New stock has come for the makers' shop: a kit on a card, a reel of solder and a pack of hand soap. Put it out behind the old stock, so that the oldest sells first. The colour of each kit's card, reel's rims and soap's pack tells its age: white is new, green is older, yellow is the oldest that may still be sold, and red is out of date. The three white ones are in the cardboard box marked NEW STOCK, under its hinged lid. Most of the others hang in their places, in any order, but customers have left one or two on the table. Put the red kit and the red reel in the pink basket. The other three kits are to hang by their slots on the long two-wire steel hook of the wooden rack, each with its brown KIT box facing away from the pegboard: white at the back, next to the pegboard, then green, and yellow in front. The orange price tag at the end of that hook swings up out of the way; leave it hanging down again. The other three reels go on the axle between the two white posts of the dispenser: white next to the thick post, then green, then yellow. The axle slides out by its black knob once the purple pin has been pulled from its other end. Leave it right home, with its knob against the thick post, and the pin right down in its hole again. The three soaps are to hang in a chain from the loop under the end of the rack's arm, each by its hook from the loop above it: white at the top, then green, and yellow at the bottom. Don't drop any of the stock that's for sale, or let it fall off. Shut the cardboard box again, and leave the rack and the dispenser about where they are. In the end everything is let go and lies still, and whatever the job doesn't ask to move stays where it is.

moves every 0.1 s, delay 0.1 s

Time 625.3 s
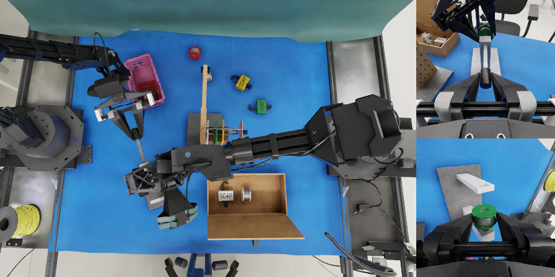C579 R459665249454587482417451473038 L450663279528535411405499469018

R507502488
R507503488
R507503488
R507501489
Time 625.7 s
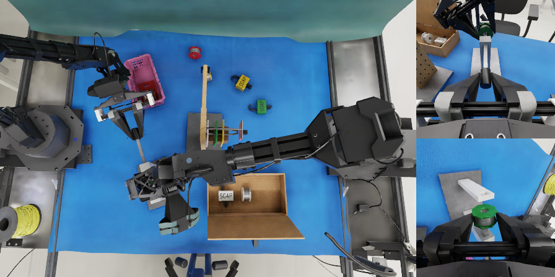C579 R461665245455587481417451473038 L450663279529535411405499469018

R506500494
R504500497
R503499500
R502497501500501501500
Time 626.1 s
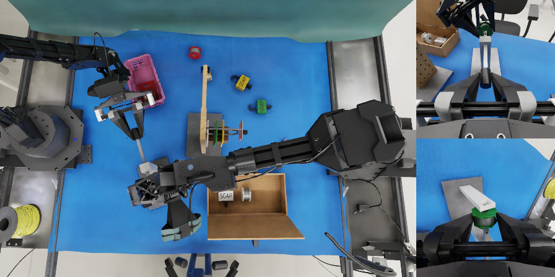C579 R461666243455587481417451472038 L450663279529535411405499469018

R501494501
R501494501
R501496501
R502496501
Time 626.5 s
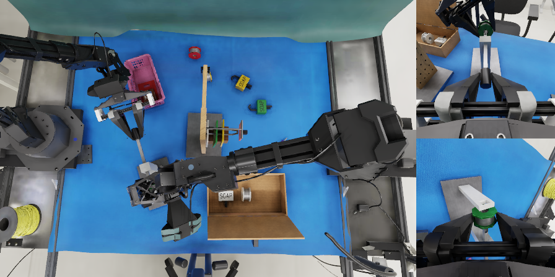C579 R461665243454587481417451473038 L450663279528535411405499469018

R501495501
R502496501
R502496501
R501496501
R501496500
R501497501
R501496501
R502497500
R501496501
R501497501
R501496501
R501497501
R501497501
R501497500
R501497500
R501497500
R501497500
R501498500
R501497500
R501497500
R501497500
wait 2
R504493501
R507488502
R510485503
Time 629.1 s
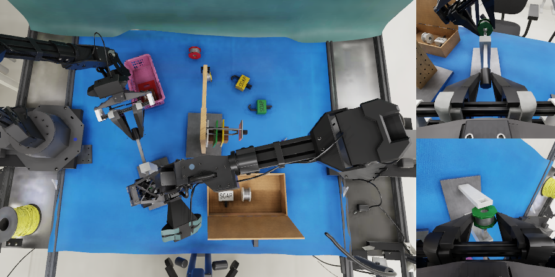C579 R462662243454587481418450473038 L450663279528535411405499469018

R511485504
R511486505
R511486505
R518484509
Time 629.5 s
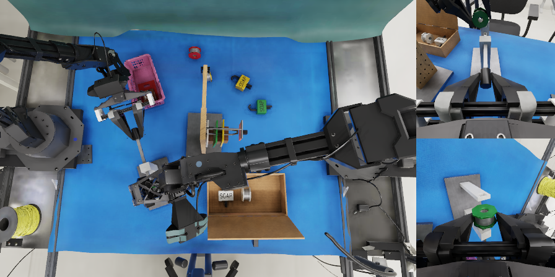C579 R465656244453586481418450473038 L450663279528535411405499469018

R525483513501502498500
R533488516503503498500
R538497518504504498500
R540503518505505497500
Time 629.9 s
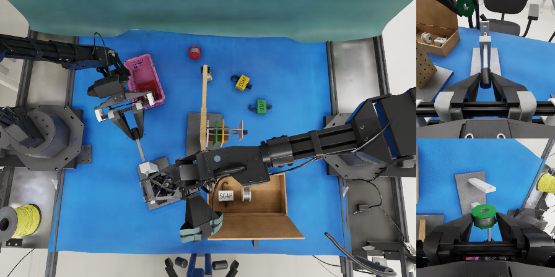C579 R475650248454587484417451474038 L450663279528535411405499469018

R541505513506506498500
R542505508506507498500
R543505503506506498500
R544505503506506498500
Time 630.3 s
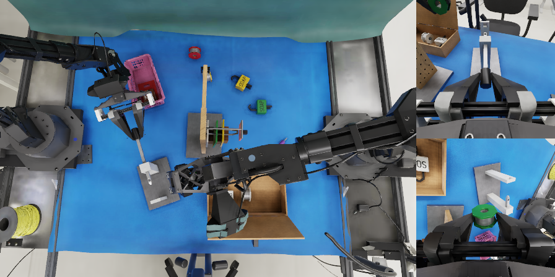C579 R489648251453588493414453479038 L450663279528535411405499469018

R543505506506506499500
R542505508506506500500
R541508512504504499500
R541511515502503498500
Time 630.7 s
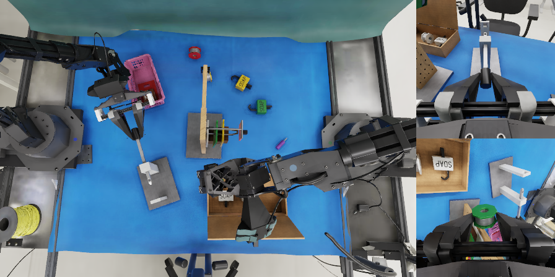C579 R504647253452588501414453483038 L450663279528535411405499469018

R540513518501503497500
R538517520500501496500
R537521522498499494500
R536523524496499494500
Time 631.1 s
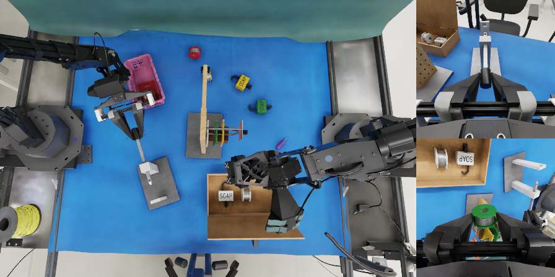C579 R518648258453588499413453484038 L450663279528535411405499469018

R534526525494499495500
R533528525493498496500
R532530525492498497500
R528533526493501498500
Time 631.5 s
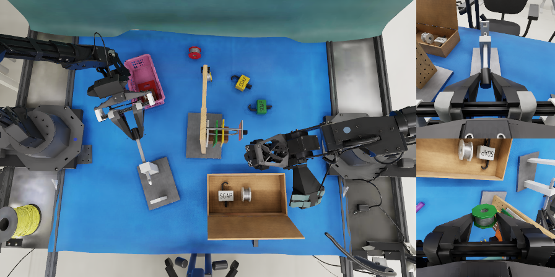C579 R529653267454588491413453484038 L450663279528535411405499469018

R525536527494504499500
R524537528495506500500
R522539527499508497500
R521543526501510493500
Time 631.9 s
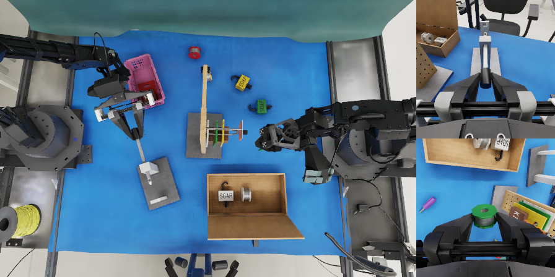C579 R536661276449586489415448490039 L450663279528535411405499469018

R521544523503510491500
R520545524505510486500
R518541523506509484500
R516537520505507484500
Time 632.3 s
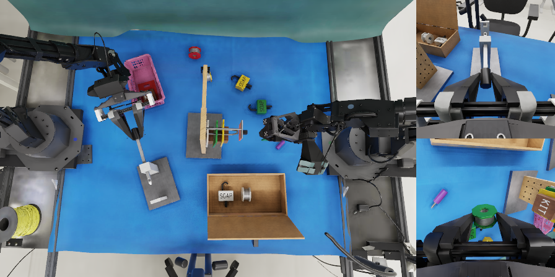C579 R541671283456590499410456498039 L450663279528535411405499469018

R515529519503504485500
R514523518500503486500
R511517517499502488500
R508513514498502490500
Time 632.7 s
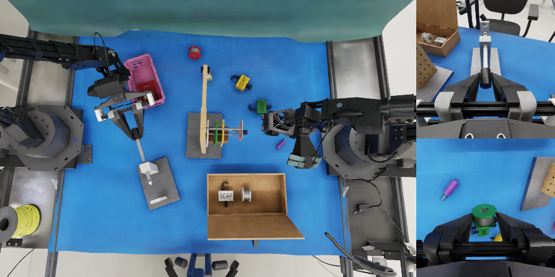C579 R545676289466594502406466501039 L450663279528535411405499469018

R507512511498501491500
R506512510498501492500
R506512509498501492500
R506512509499501492500
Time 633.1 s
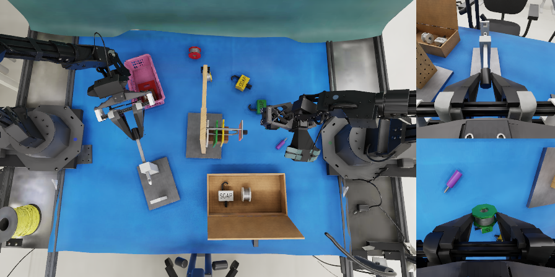C579 R546677292471596502404471502039 L450663279528535411405499469018

R506512508499501493500
R505511505499501494500
R504510504499500495500
R504511502499500495500
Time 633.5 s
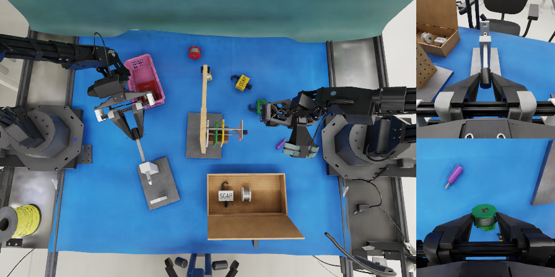C579 R546677294473596502404473503039 L450663279528535411405499469018

R504511501499500495500
R504511501499500495500
R503510501499500496500
R503510501499500496500
R503510501499500496500
R504510501499500495500
R504510501499500495500
R504510501499500495500
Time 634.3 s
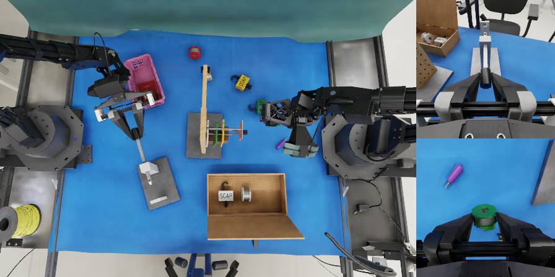C579 R546677294474596502404474503039 L450663279528535411405499469018

R504510501499500496500
R503510501499500496500
R504510501499500496500
R504510501499500496500
R504511501499500495500
R504510501499501496500
R504510501499500496500
R504510501499500496500
R504510501499500496500
R504510501499501496500
R504510501499501495500
R504510501499500496500
R504510501499500496500
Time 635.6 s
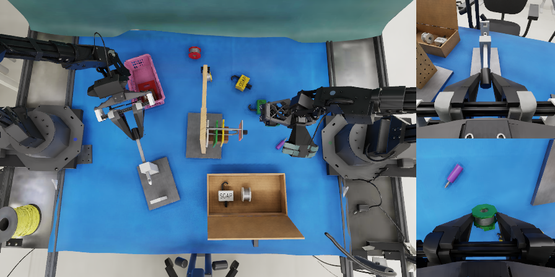C579 R546677294474596502404474503039 L450663279528535411405499469018

R504510500499500496500
R506515501499500496500
R508519501499500495500
R510522500498500495500
R512521499498500494500
